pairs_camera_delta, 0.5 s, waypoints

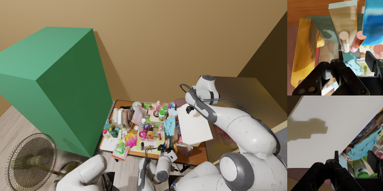R 368 121 972, -2 66 75, -79 45 -41, 54. L 202 428 1064, 26 -17 95, -95 -19 23, 45. Camera 1123, 2 -66 -75

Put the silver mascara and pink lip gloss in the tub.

R: position x=+0 y=+0 z=+0 rotation rx=+0.0 ry=-0.1 rz=+0.0 grip=-1 | L: position x=+10 y=-3 z=+25 rotation rx=+0.7 ry=-0.2 rz=+0.7 grip=+1
